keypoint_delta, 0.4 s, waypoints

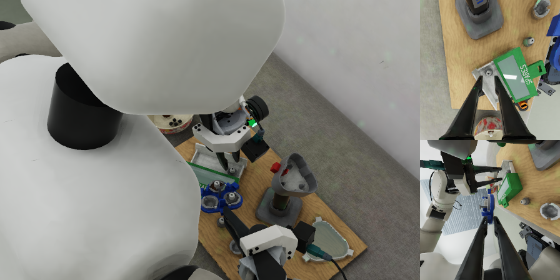R 29 705 337, -40 25 88, 4 97 -26, 7. L 38 768 476, 17 97 -19, -77 0 -64, 18. Camera 819, 0 83 56, 100 0 0

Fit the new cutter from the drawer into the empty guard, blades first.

R500500500500507498499493502 L503521498501500500495501494
